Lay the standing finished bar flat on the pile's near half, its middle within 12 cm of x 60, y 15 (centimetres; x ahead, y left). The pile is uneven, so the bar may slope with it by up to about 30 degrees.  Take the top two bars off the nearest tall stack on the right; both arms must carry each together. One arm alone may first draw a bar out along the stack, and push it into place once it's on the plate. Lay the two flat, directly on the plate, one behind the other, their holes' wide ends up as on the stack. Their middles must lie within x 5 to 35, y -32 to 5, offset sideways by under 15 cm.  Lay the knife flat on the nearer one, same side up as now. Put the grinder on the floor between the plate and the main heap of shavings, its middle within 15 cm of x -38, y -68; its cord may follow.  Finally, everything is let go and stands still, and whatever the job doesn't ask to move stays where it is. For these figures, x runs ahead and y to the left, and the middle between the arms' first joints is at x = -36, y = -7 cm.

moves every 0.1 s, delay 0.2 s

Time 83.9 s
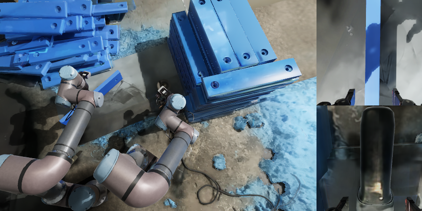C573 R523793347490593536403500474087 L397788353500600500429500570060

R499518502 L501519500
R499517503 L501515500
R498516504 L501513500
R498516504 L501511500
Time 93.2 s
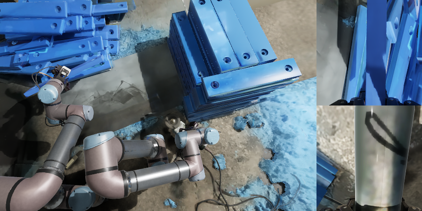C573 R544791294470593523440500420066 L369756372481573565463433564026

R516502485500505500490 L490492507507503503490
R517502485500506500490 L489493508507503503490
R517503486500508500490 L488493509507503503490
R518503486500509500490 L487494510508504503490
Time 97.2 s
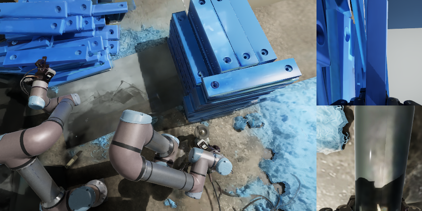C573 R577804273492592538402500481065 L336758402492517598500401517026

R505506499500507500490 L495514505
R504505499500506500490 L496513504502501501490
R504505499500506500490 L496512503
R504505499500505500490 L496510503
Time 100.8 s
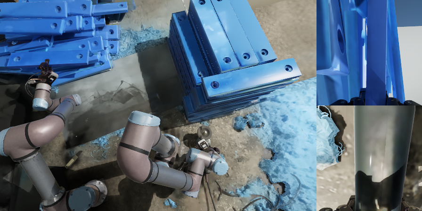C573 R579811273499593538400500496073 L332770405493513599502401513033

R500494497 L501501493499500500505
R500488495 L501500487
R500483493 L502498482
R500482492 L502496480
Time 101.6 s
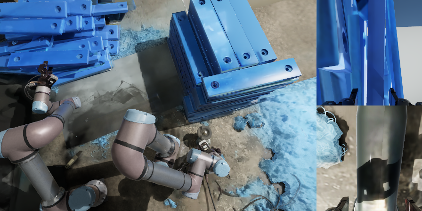C573 R579805271499593538400500496087 L333770400493513599502401514051

R506420478501502500460 L530434459501504501505
R509416485501503500460 L537429464500507501505
R516415498502504500460 L544428468500512500505
R521415508502506500490 L549428471500515500505
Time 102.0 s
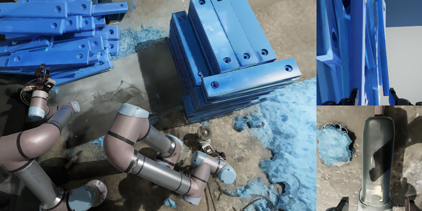C573 R580789265499592538400500496087 L337758389494513599502401513051

R525416516503507500466 L553429474500518500500
R520437515502505500483 L542446481500514500500
R522438518502505500500 L544447481500516500500
R522440519502505500500 L544448482500516500500
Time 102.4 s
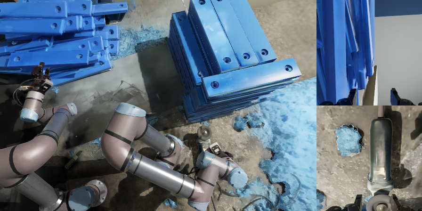C573 R585769265501592540400500501048 L348741382505513599504401513057

R524436521503506500500 L546445481500517500500
R522442519502505500500 L542450483500515501500
R519450517502505500500 L536456485500513501500
R513466512501503500500 L525469490500509501500
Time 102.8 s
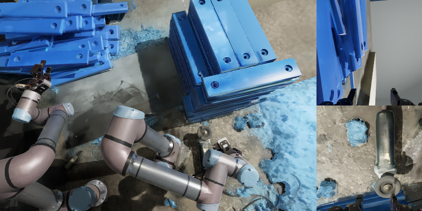C573 R590754270502591541400500505046 L358728378518513597505401513057

R508479507 L516479494501506500500
R505489504 L510488497501503500500
R502495502 L506493498
R501498501 L504496499
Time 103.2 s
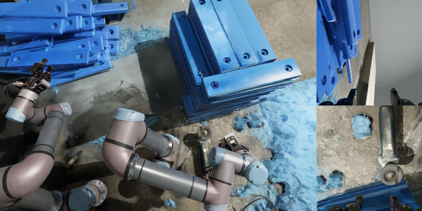C573 R594744273504591542400500508046 L365721375526513596506401512057

L502497500
L502498500
hold
hold
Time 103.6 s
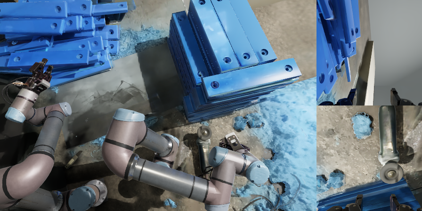C573 R594743273504591542400500509046 L366719375527513595507401511057

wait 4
R502499500
R505496499500502501500
R511492499498503502500
R519486499497505502500
R527480499495508503500
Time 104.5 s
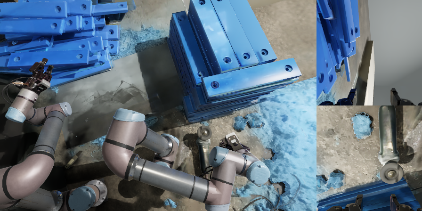C573 R595743273504591542400500509046 L366719375527513595507401511057

R537474500494510503500
R546469502493512503500
R555465505492515503500
R563463509491517502500
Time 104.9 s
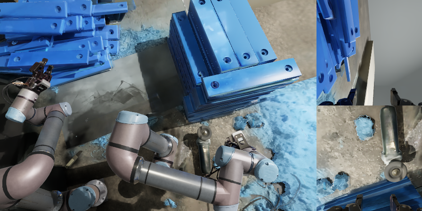C573 R601739273504592539401498515046 L366719375527513595507401511057

R571461515490519501500
R578460521490521500500
R584460529491523499500
R588460537492525498500
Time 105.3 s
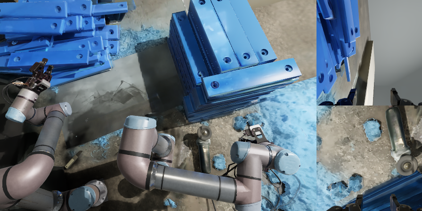C573 R615730275506595531404497528046 L366719375527513595507401511057

R591462547493526496500
R593464556494527495500
R592467566496528493500
R590470575497529492500
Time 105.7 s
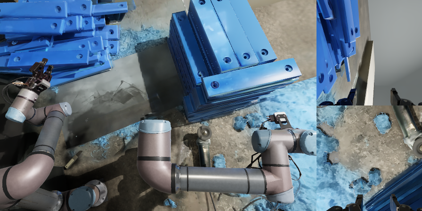C573 R636721283513597522412501547046 L366719375527513595507401511057

R587474584499529491500
R581477591501529490500
R574481598504529489500
R566485602506528489500
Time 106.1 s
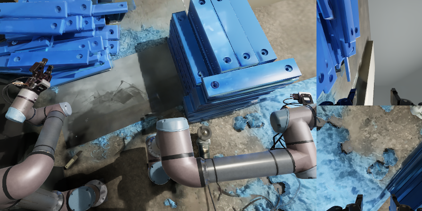C573 R658713300523596515425508566046 L366719375527513595507401511057

R558489605508528488500
R549492605509526489500
R540495603510525489500
R531497599511523490500
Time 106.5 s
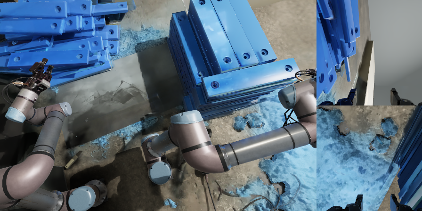C573 R675709324535593511444511582046 L366719375527513595507401511057

R523499593511521490500
R517501585511518491500
R511502575510516493500
R507502564509513494500
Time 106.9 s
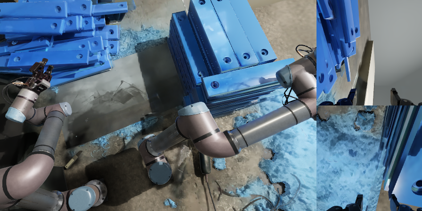C573 R683708347545589511462508592046 L366719375527513595507401511057

R504502551508510495500
R502502537506507496500
R501501524504505498500
R501501514502503499500
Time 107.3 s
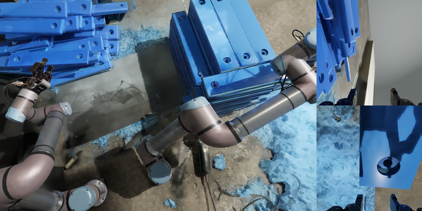C573 R686708363551585512473502596046 L366719375527513595507401511057

R501501507
R501501503
hold
hold
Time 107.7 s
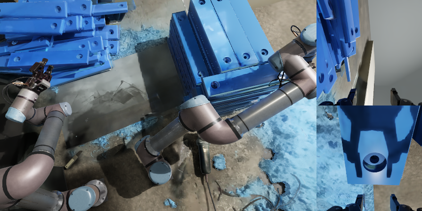C573 R686709368553584513476500597046 L366719375527513595507401511056

hold
hold
hold
L511499503500503500500
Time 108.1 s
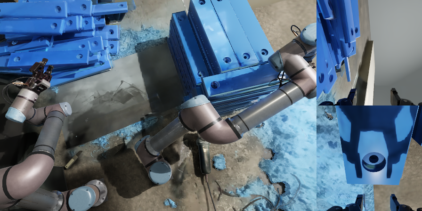C573 R686709368553584513477500597046 L366719375527513595507401511056

L542499511501510499500
L591498519502520498500
L648497524503533497500
L631497519502529497500
L601497512502522498500
L632498505502528497500
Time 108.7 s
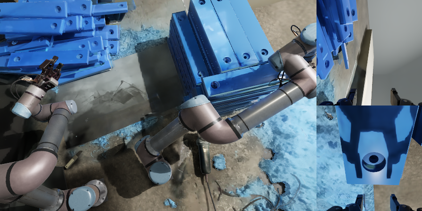C573 R686709368553584513477500597046 L384719379541511591507401509056

L603498501501522498500
L658499490502534496500
L627499489502528497500
L673500471502539496500
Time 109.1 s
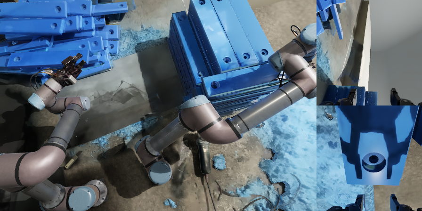C573 R686709368553584512477500597046 L413719381559509580506400506056

L635500473502530497500
L601500478501523498500
L631501458501531497500
L602501465501524498500
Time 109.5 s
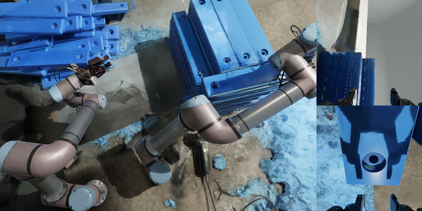C573 R686709368553584512477500597046 L448719377579506561505400503056

L643502439501535497500
L612502449501527497500
L634503427501534497500
L600503442500526498500
